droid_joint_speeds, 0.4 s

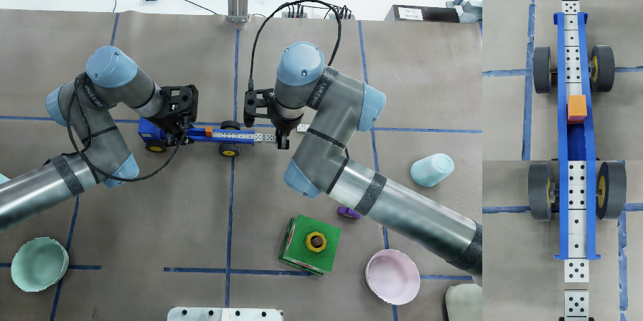R joints 38 -45 76 -84 116 -28, 541 -125 54, 0 -1 -100, 100 -3 0, 21. L joints -41 -131 -68 -132 -126 20, 549 115 42, 0 -34 -94, -100 1 -1, 33. Camera 195 -22 807, 35 0 -94, 2 -100 1

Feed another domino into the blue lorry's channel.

[-0.01, 0.05, -0.05, 0.00, -0.01, 0.01, 1.00, 0.00, 0.00, 0.00, 0.00, 0.00, 0.00, 1.00]
